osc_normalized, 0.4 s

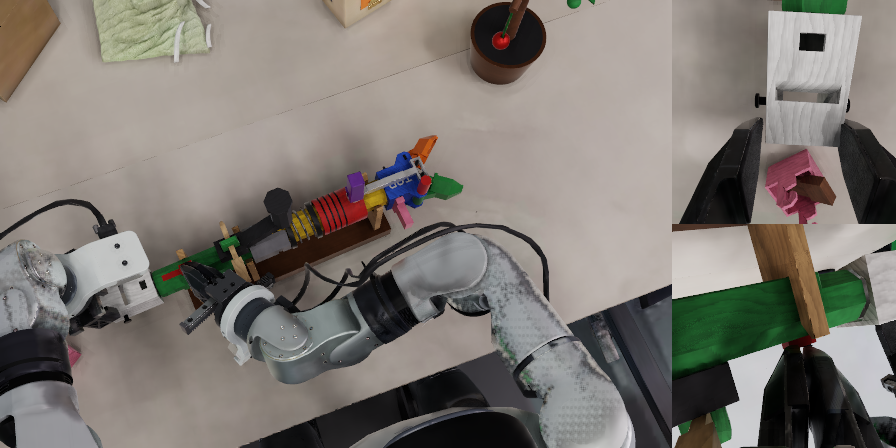R 312 153 117, 77 49 -40, -42 87 25, 0. L 310 253 106, 2 -17 -98, -99 -14 0, 38. Camera 66 65 940, 28 -10 -96, -33 -94 0

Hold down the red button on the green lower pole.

[-0.005, 0.002, 0.000, 0.000, 0.000, 0.000, 1.00, 0.001, -0.023, -0.005, 0.000, 0.000, 0.000, 1.00]
